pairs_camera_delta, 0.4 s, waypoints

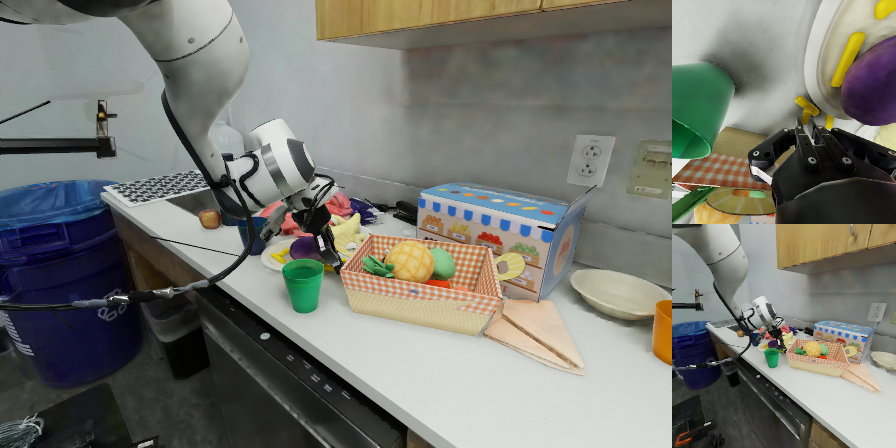R 6 97 794, 41 84 35, -1 -38 93, 16. Camera 403, -2 -93 -38

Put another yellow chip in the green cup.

position x=-2 y=-12 z=-6 grip=-16
